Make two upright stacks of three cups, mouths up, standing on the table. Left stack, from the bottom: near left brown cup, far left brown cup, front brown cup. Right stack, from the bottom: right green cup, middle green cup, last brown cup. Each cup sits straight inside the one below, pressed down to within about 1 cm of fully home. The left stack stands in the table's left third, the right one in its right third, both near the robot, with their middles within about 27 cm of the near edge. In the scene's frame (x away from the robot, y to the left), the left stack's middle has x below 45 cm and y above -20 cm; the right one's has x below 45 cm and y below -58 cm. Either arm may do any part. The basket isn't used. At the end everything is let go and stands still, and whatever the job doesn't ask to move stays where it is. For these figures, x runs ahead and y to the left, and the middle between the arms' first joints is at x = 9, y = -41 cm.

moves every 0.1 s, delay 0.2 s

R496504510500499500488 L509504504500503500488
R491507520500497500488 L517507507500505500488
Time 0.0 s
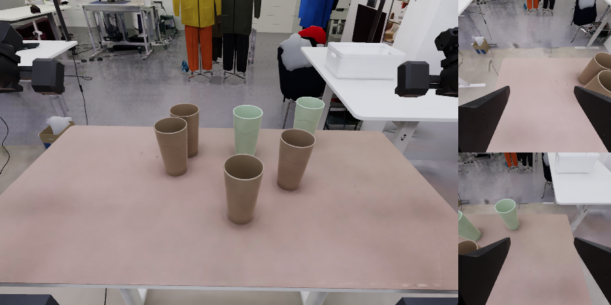C537 R603557377498561579600501501087 L402559377502563578600499498087

R486513531499496500488 L528512511499508500488
R483514537498496501490 L534514513498510499492
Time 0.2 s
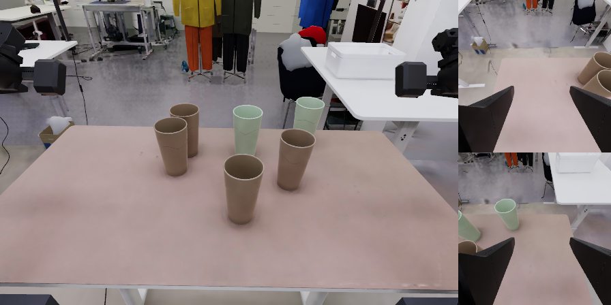C537 R602558379497561579600501502074 L404560378503563577600499496073

R479518545497495502485 L539517516497511499484
R478519548497495501494 L542518517496512499495
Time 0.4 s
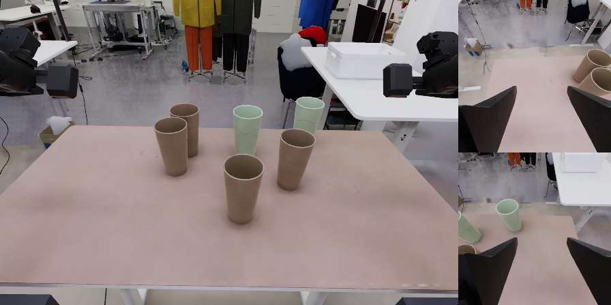C537 R599561386495562578600501505063 L410562380508564577600499490063

R477520551497495501484 L546518518496512499482
R476521553496495501494 L547518519496512499500
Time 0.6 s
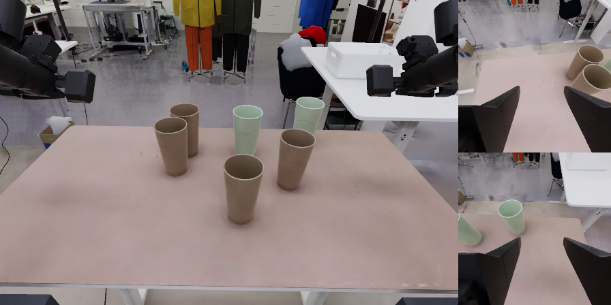C537 R595565395492564577600503509052 L417566383514566574599498483052

R476521552496496502483 L546519518496511500482
R477520550496496502494 L544517518496510500500
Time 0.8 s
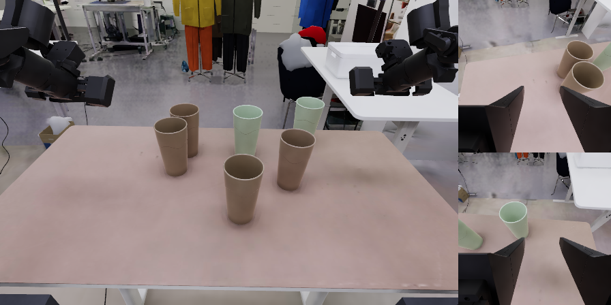C537 R590570405489566575599503512041 L427570387521568570597497475041

R479519546496497501495 L541515517496508500494
R481517542497497501506 L537515515497507500507
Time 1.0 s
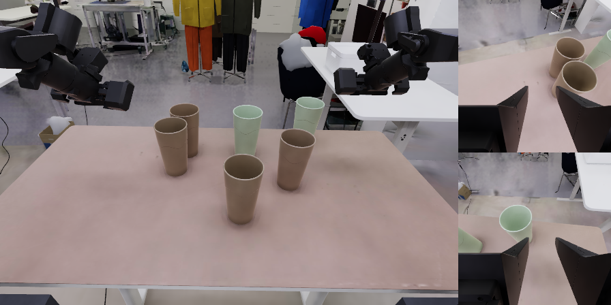C537 R585575416486568572599505515030 L436574390526570567595496468029

R485513533 L530511512498506500500
R488511527499499500500 L524509510499505500500
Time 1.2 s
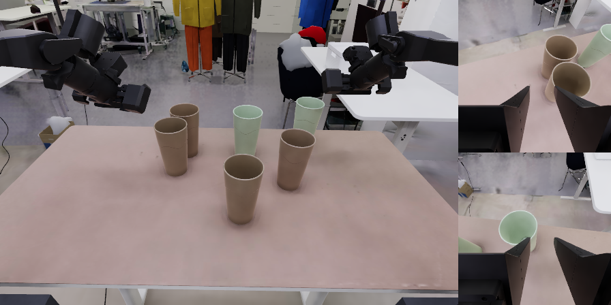C537 R581579425484570570598506517031 L444578394529572563593495463031

R494506514 L513504506
R498502505 L504501502
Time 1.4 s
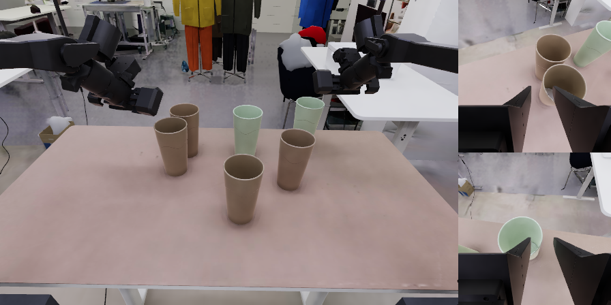C537 R578582431483570569598506518030 L449580396531573561591494460028

hold
hold
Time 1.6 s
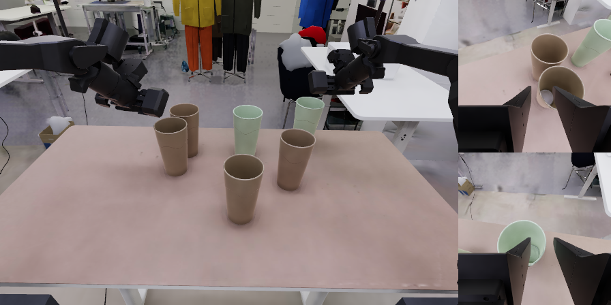C537 R577583433482571568598506519030 L452582397532573560591494458028

hold
hold
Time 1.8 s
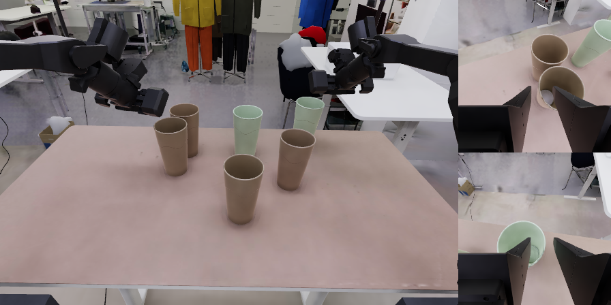C537 R577583433482571569598506518030 L452581397532573560591494458028

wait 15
R499505503 L502506504
R500511507499500500500 L506511508
R500518510 L508520511
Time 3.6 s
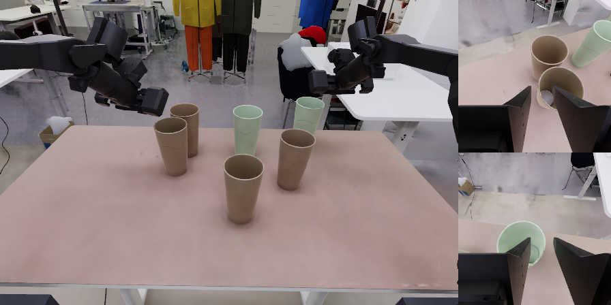C537 R577583434482571569598506518030 L452581397532573560591494458028

R500520512499500500500 L509523512
R500520510 L507523510
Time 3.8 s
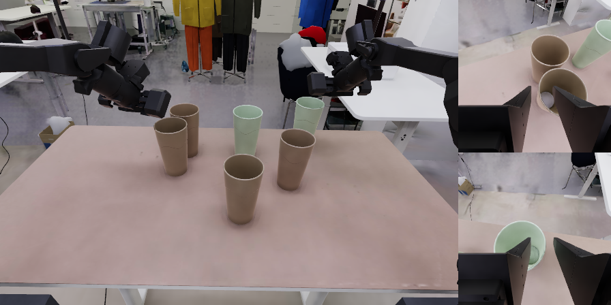C537 R577586435483571568598506518030 L453584399533573560590494458028

R500517508499501500500 L505521508
R499511505 L503515505
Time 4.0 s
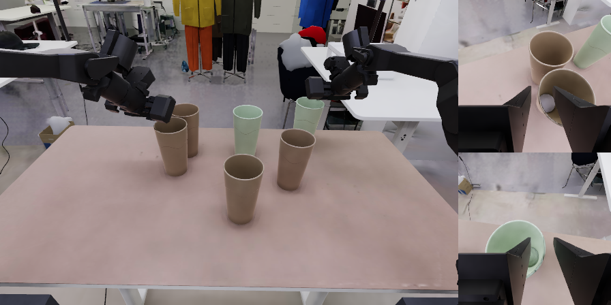C537 R577589437483571568598506518030 L454587401533573560590494458028

R499508503 L502510502
R501503501500500500470 L500505501500500500471
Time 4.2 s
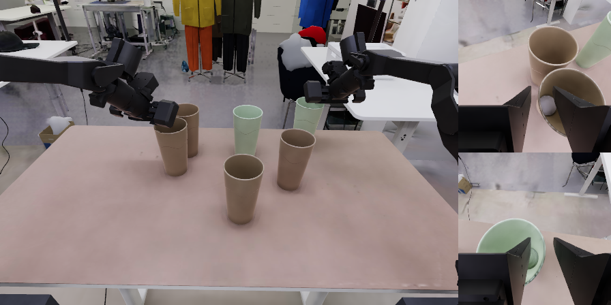C537 R577593439483572567598507518030 L456592402533573560590494458028

R501502500500500500470 L499504501499500499471
R500500500500500500485 L500502500499500499485
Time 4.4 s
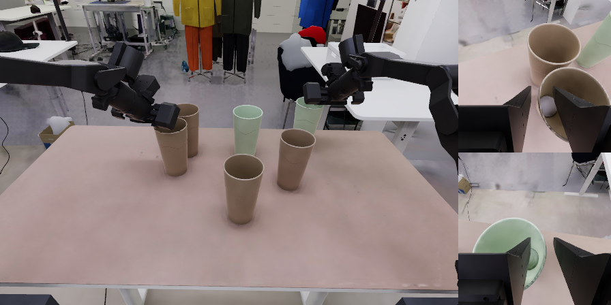C537 R577594439483572567598507517023 L456594403533573560590494458022

R501500500500500500495
R500500500500500500495
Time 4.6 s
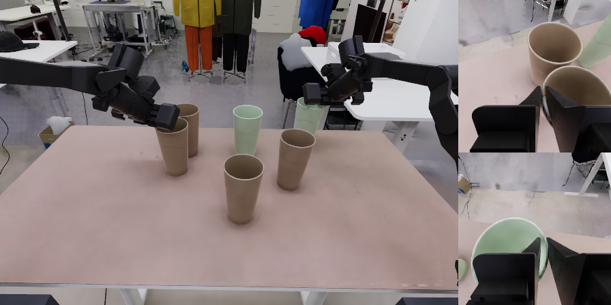C537 R577595439483572567598507517005 L456594403533573560590494458005

R499500500500500500495
hold
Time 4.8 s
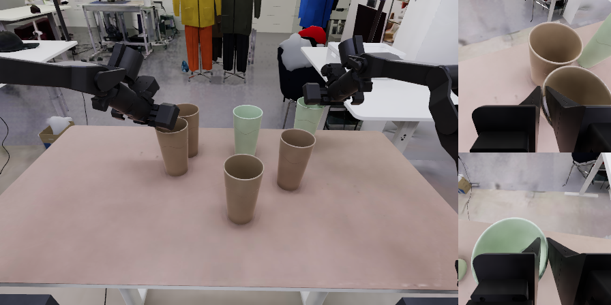C537 R577595439483572567598507517005 L456594403533573560590493458005

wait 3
R501492494 L499495495
R502484487 L497489490
R504479474 L494482485
R506476464 L491477484
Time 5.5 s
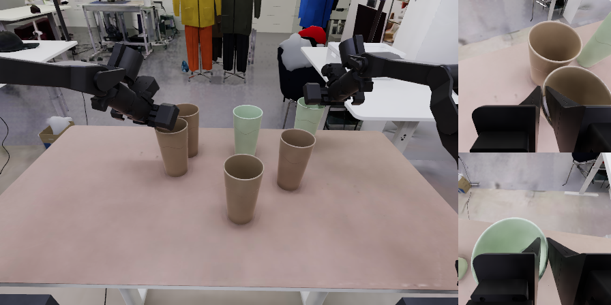C537 R577594438483573567598507517005 L456593402533573559590493458005

R508482452 L486480481501498500496
R509484444500501500495 L481484479501497501496
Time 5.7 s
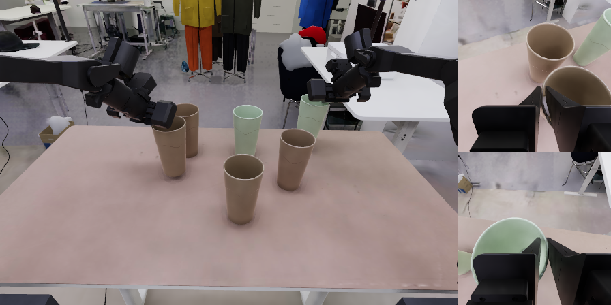C537 R578589432483573567598507517005 L455590399533573559590493458005

R510490437 L477491476500496501496
R511491434500502500495 L475493474500496500496
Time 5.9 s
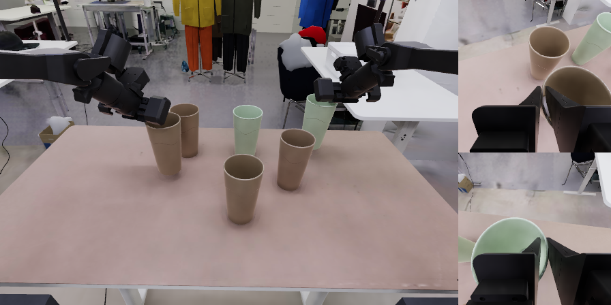C537 R580585422483573567598507517005 L452586395533573560591493459005

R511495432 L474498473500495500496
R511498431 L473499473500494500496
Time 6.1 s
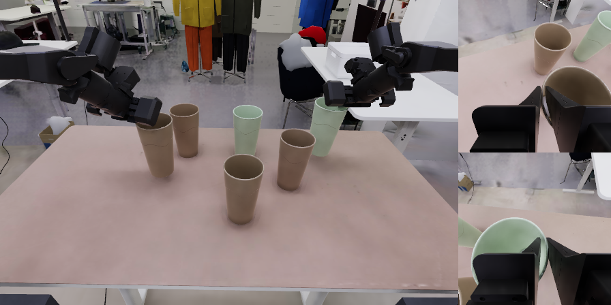C537 R582583409484573567598507517005 L447584390530574561592494461005

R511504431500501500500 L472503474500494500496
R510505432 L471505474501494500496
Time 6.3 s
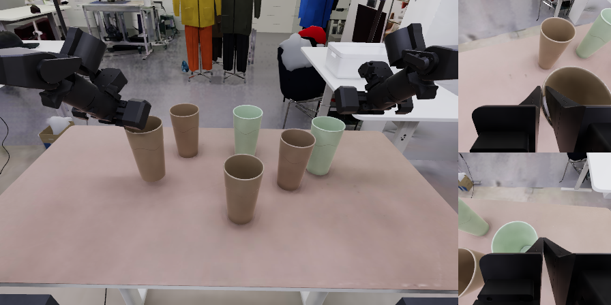C537 R584581395485572567599507515000 L442584384528574562593494465005

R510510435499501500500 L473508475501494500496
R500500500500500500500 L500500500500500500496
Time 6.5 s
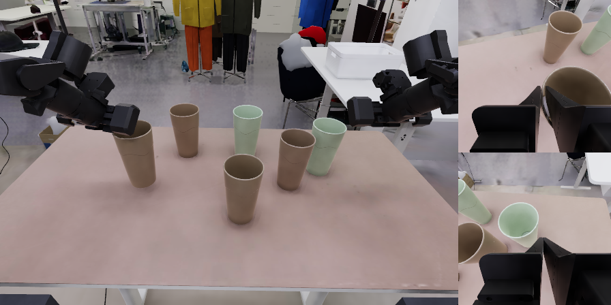C537 R586581384484572567599507515000 L437584380526574562594494468005

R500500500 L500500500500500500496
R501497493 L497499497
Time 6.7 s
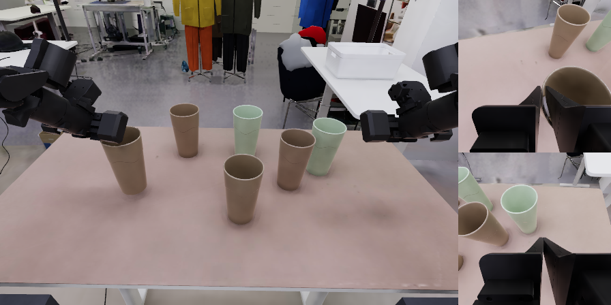C537 R588582372485572567599507514000 L432586375523574563596494472005

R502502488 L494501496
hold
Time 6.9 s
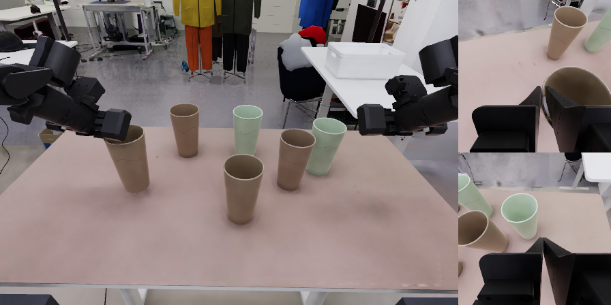C537 R588582373485572568599507514000 L432586376524574563596494471005

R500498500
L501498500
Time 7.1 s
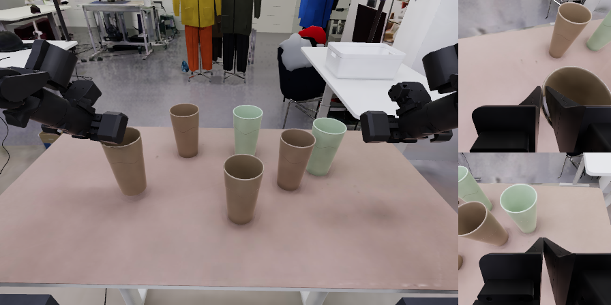C537 R588583371485573567599507514000 L432587375523574563596494472005

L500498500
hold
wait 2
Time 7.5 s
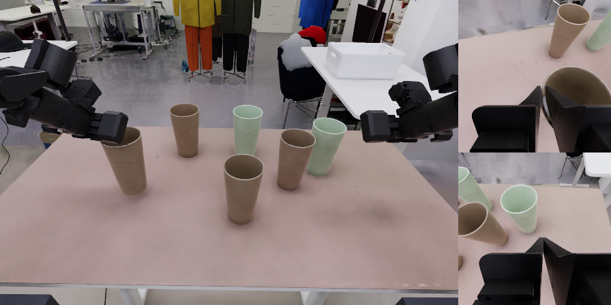C537 R588582371485572568599507514000 L432586375523574564596494472005

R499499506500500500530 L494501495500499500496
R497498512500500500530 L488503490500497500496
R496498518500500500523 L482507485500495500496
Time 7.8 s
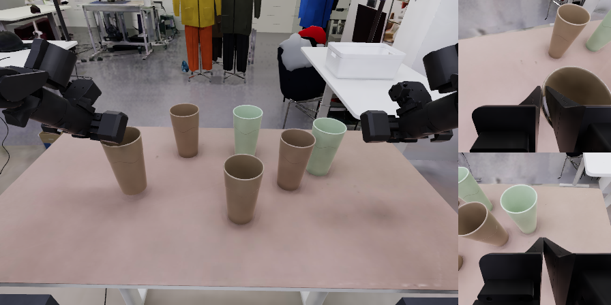C537 R588583371485572568599507514000 L432586375523574564596494472005

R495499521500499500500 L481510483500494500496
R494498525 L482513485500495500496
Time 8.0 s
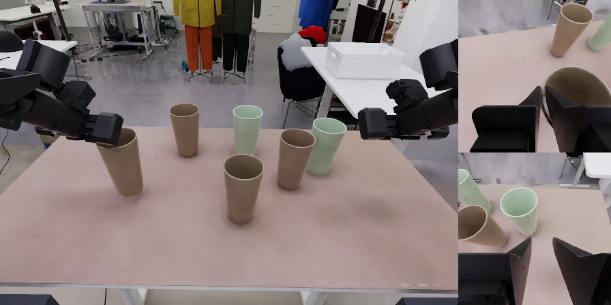C537 R587582374485572567599507514030 L429586372522573565596494474005

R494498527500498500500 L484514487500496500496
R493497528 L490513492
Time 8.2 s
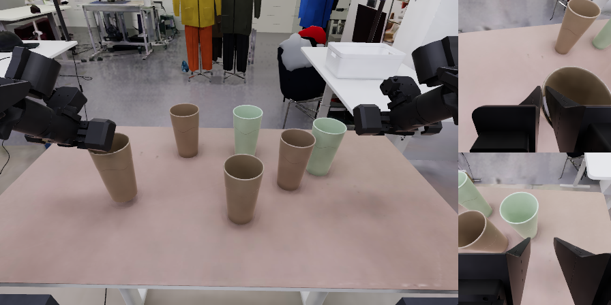C537 R586582378485572567599507515031 L425589369519573565597494478005

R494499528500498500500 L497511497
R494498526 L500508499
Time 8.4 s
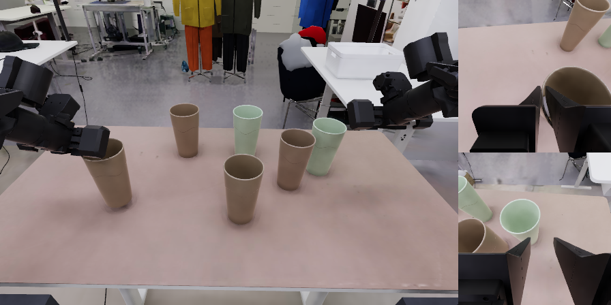C537 R585582384484572567598507517031 L422591367517573566598494481005

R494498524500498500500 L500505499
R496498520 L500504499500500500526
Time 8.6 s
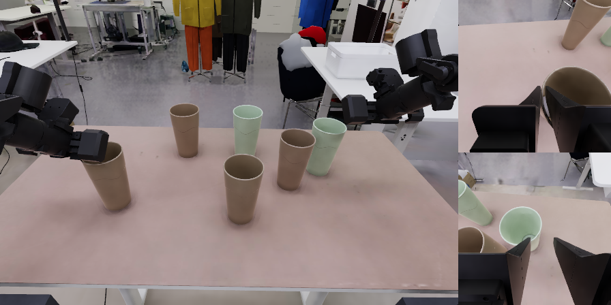C537 R584582389483572567598507518031 L421593367517573566598494481005

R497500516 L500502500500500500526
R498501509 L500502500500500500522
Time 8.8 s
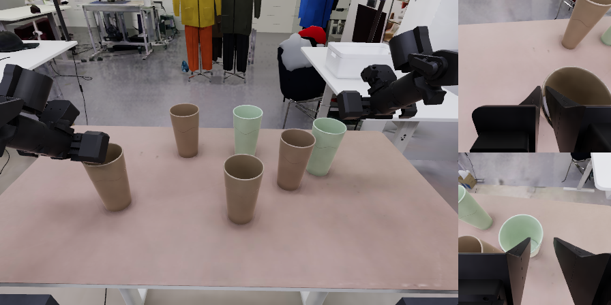C537 R583581393482572567598507518031 L422593366517573566598494481005

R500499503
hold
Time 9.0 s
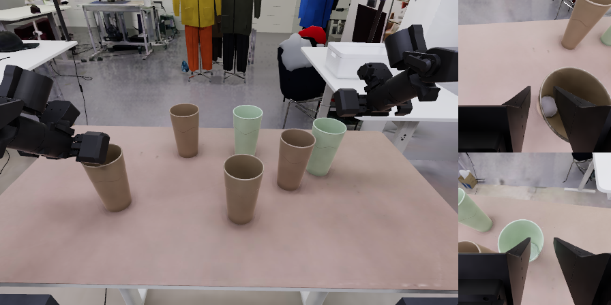C537 R582581397482572566598507519031 L422594367517573567598494481031

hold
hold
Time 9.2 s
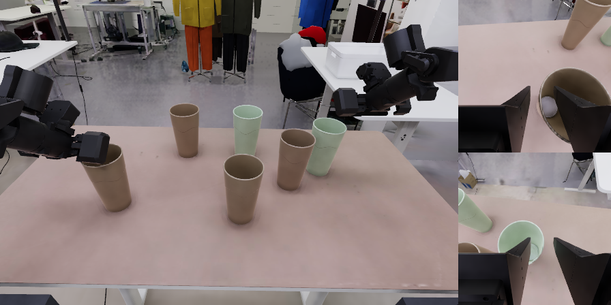C537 R582581397482573566598507519031 L422594367517572567598494481031

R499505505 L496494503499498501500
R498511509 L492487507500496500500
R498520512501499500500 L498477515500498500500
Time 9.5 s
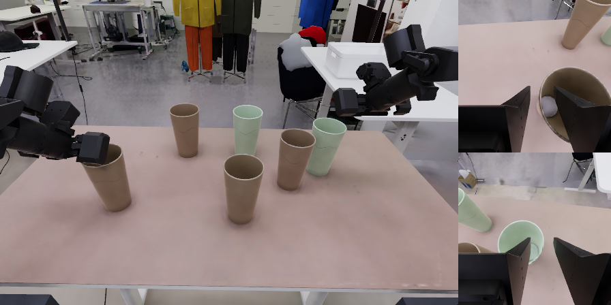C537 R582582397482572566598507519031 L422594367517573566598494481031

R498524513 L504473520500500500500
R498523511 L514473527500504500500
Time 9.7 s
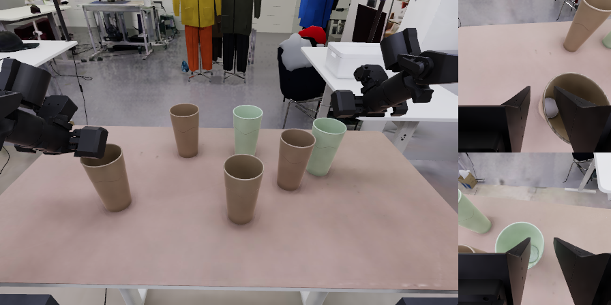C537 R581584399482572567598507519031 L420590369516573566598494483031

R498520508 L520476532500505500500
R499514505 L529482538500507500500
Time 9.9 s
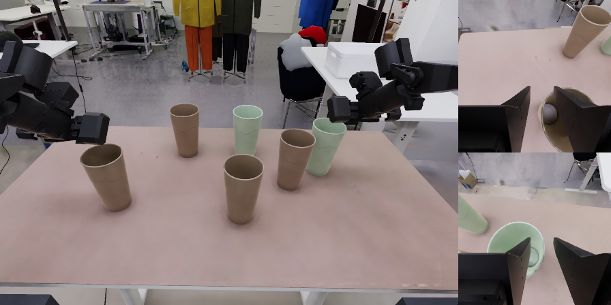C537 R581589402481572567598507520031 L422585373516573566598494483031

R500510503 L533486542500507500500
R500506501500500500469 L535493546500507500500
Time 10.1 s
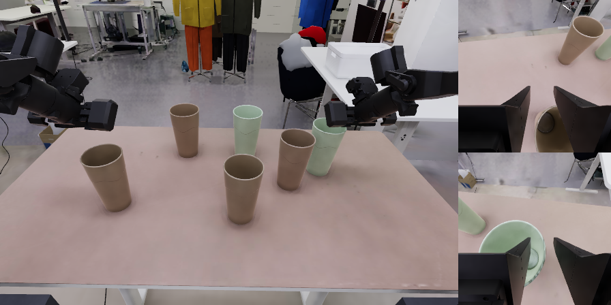C537 R581592403481572567598507520031 L425582378518573566598494480031

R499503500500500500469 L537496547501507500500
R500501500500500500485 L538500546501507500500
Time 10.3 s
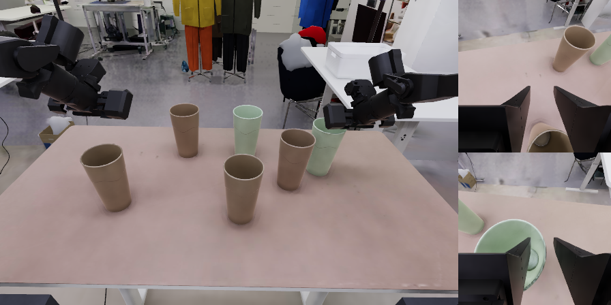C537 R581594403481572567598507520023 L433579389521573564596494474031

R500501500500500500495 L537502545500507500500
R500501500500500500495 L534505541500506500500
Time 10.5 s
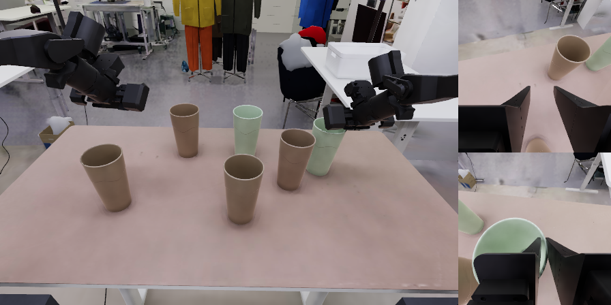C537 R581594404481572567598507520005 L440579399525573563595494470031

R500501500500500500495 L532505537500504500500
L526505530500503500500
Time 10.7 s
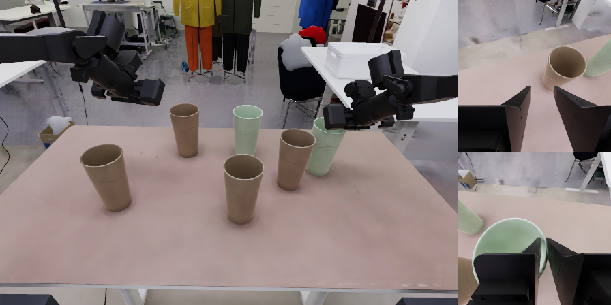C537 R581594404481571567598507520005 L448580407528573562594494465031

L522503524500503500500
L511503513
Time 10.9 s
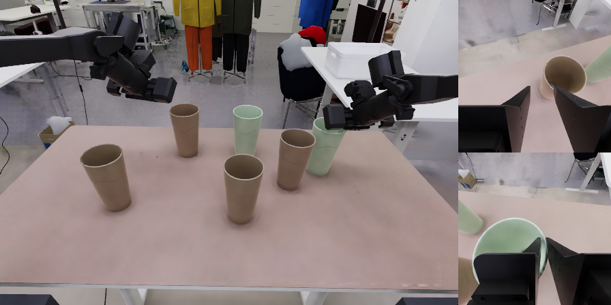C537 R581594404481571567598507520005 L454581414529574561593494463031

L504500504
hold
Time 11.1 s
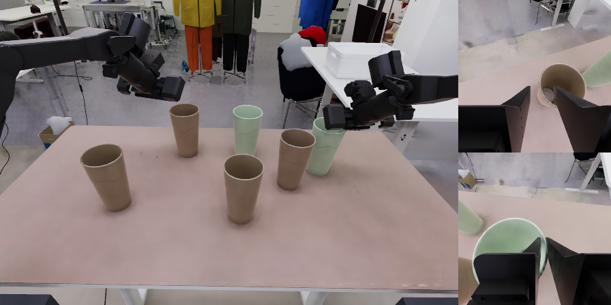C537 R581594404481571567598507520005 L457583419530574560592494461031

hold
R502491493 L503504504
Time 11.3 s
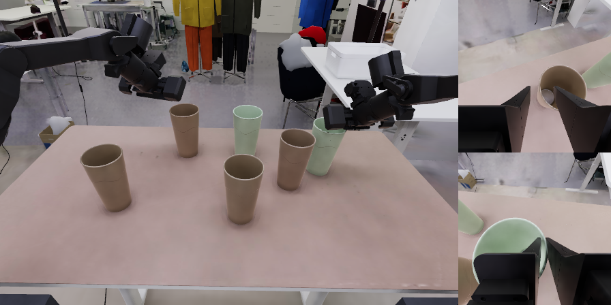C537 R581594404481571567598507520005 L458583419530574560592494461031

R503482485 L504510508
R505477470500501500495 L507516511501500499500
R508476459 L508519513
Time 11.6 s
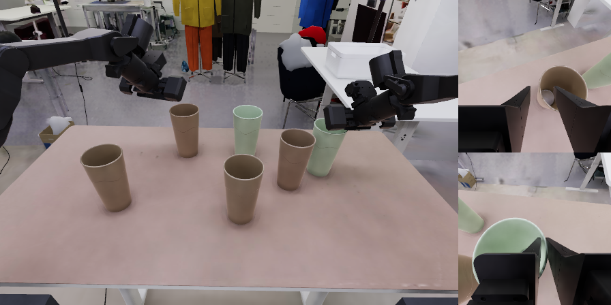C537 R581593402481572567598507520005 L458584420530574560592494461031

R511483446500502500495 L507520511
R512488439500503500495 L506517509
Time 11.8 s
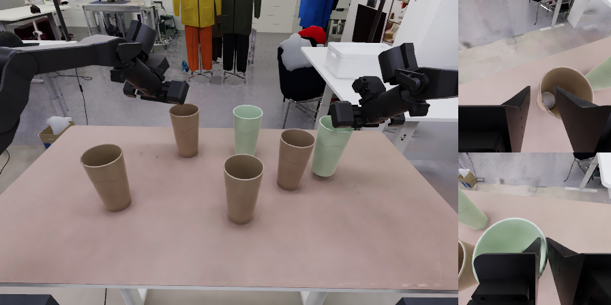C537 R582588395481572567598507520005 L460587422531573561592494461031

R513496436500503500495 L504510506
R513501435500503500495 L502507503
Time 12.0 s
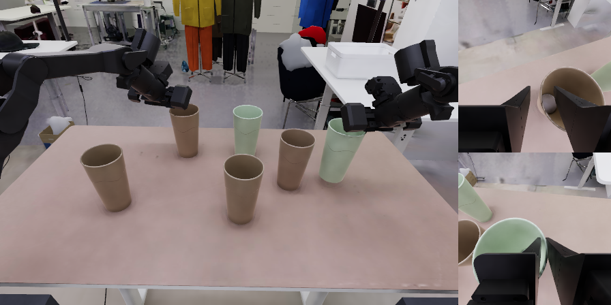C537 R585585384482572567598507519005 L461592424531573561592494461031

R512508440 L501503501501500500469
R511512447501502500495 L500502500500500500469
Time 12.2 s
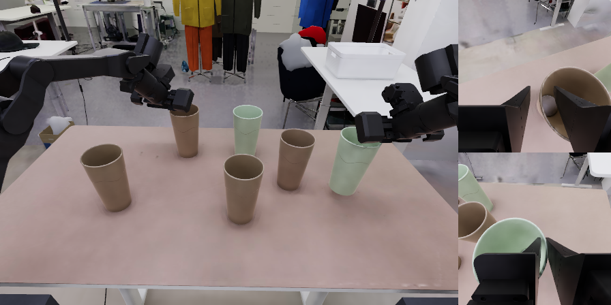C537 R587585370484573567598507516005 L462594425531573561592494461031

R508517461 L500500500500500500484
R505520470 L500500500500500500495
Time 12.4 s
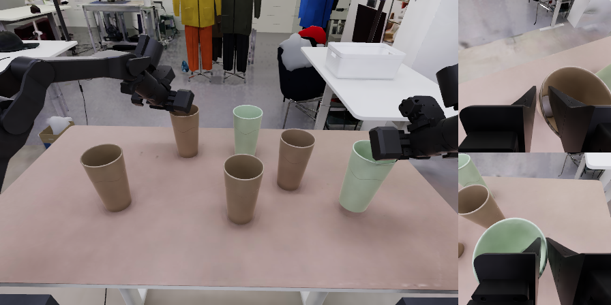C537 R590587359485573567599507515005 L462594425531573561592494461010

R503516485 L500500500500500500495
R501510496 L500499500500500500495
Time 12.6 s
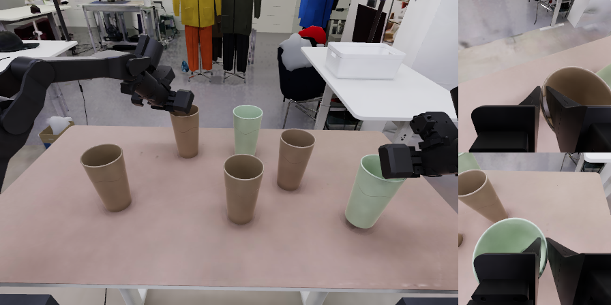C537 R592591351486573567599506514005 L462595425531573561592494461005

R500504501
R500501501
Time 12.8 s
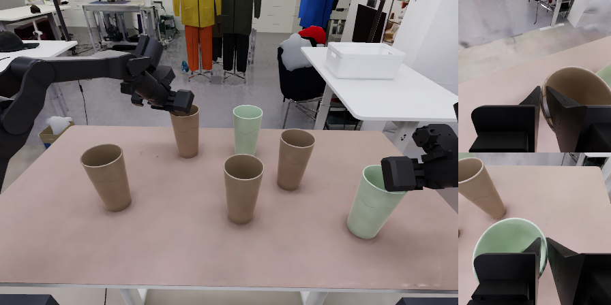C537 R592594348486573567599506514005 L462595425531573561592494461005

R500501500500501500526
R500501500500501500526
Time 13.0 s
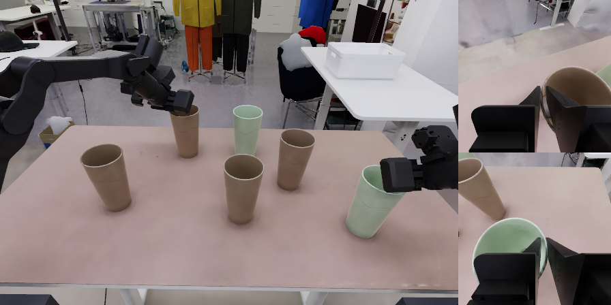C537 R592594349486572568599506514005 L462595425531573561592494461005

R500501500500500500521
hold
